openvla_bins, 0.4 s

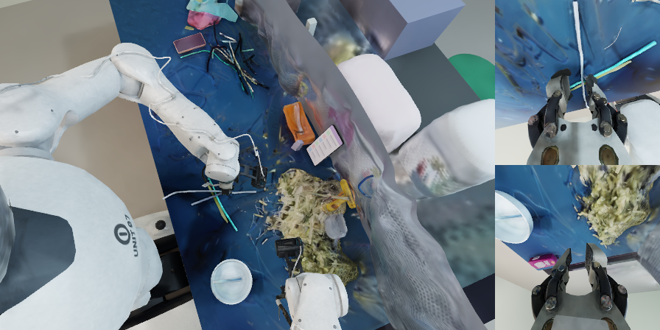R 134 330 731, 2 32 95, 99 -14 2, 25. L -62 71 916, 1 36 93, -12 93 -35, 26. Camera 943, 0 -35 -94

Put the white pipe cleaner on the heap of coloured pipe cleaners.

124 154 118 137 140 167 56 127 140 153 129 127 128 56
